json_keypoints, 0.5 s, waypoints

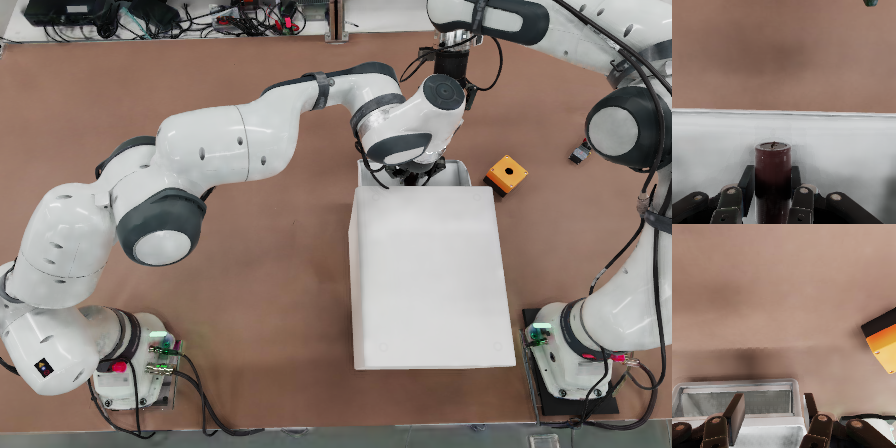R 496 -257 186, -59 -1 -81, 1 -100 0, 50. L 348 -159 176, 10 0 -99, 2 -100 0, 29. Camera -95 12 1038, 36 1 -93, -2 -100 -2
{"right": {"points": [566.8, -256.4, 283.1, 495.9, -222.4, 186.1, 496.6, -292.0, 186.1]}, "left": {"points": [336.2, -159.0, 295.6, 348.6, -183.6, 176.2, 347.7, -134.3, 176.1]}}

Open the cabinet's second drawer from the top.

{"right": {"points": [566.9, -256.3, 283.1, 495.7, -222.1, 186.2, 496.6, -292.3, 186.3]}, "left": {"points": [337.6, -156.8, 298.3, 350.2, -167.1, 179.0, 350.0, -146.9, 178.9]}}
